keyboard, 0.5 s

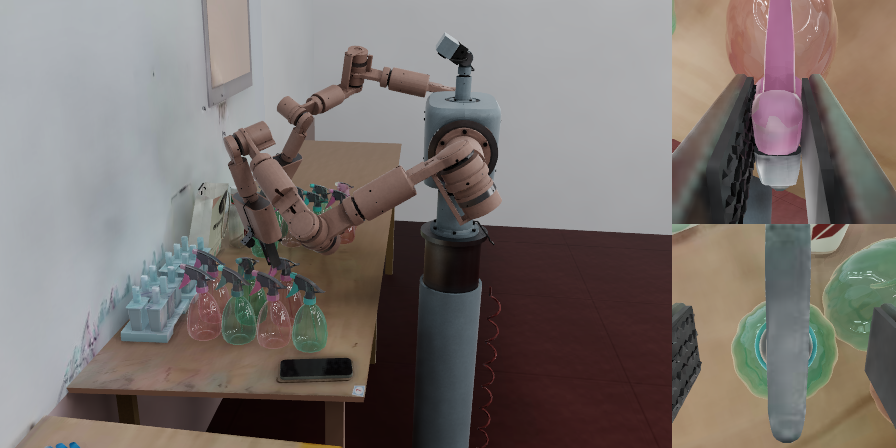R -233 675 2055, -43 87 24, 49 0 87, 58. L -160 669 1563, 25 95 16, -54 0 84, 14. Camera 861, 0 34 94, 100 0 0

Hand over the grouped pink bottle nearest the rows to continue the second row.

R> d1 f27 s1 x8 L> d1 f4 w1 x5
